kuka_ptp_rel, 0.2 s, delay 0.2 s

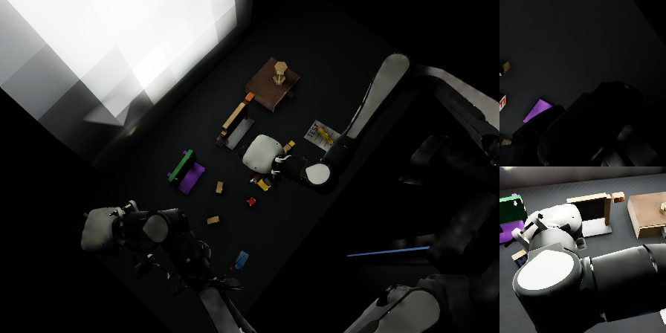R joints -13 -111 60 -78 -84 32, 380 111 109, 5 57 -82, 100 -10 0, 15, tips -48 -91 64, -48 -50 69, -30 -74 2, -42 -74 -12, -52 -71 -29. L joints 7 -43 79 62 57 -3, 518 447 208, 14 -12 -98, 69 72 0, 29, tips 11 -97 78, 11 -42 79, 18 -73 14, 36 -72 6, 55 -70 -2. Camera 239 317 1011, 19 -21 -96, -76 -65 0

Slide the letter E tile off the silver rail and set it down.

R: PTP_REL {A1 0.40, A2 -3.53, A3 3.95, A4 0.35, A5 0.36, A6 -0.35}
R: GRIP(0.0)
L: GRIP(36.2)
